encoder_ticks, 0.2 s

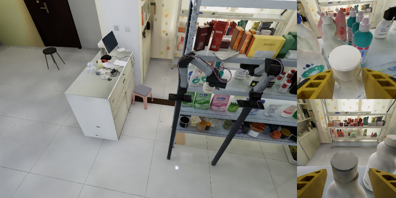R joints -2 82 27 45 -3 -1, 410 -321 178, 98 0 -18, 0 -100 0, 66. L joints -104 81 53 -60 -72 -87, 98 50 197, 92 -24 -32, -26 -97 -2, 42. Camera -1119 448 1031, 72 10 -69, 14 -99 0
2021,2983,2359,2556,2019,2039,66,870,2969,2652,1371,1233,1063,42

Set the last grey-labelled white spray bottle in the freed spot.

2021,2984,2357,2560,2020,2040,63,870,2969,2652,1371,1233,1063,14
